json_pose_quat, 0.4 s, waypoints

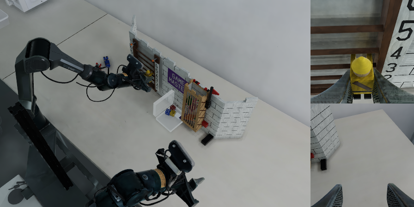R 184 -356 293, 79 -21 -57, -27 -96 -1, 53. L 446 97 123, 87 -6 -50, -6 -100 1, 21. Camera -108 -512 1010, 43 43 -79, 70 -71 -1
{"right": {"position": [0.184, -0.356, 0.293], "rotation": [0.059, 0.878, -0.120, 0.460], "gripper": 0.053}, "left": {"position": [0.446, 0.097, 0.123], "rotation": [0.019, 0.864, -0.023, 0.502], "gripper": 0.021}}

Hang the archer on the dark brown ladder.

{"left": {"position": [0.453, 0.096, 0.110], "rotation": [0.016, 0.864, -0.026, 0.502], "gripper": 0.000}}
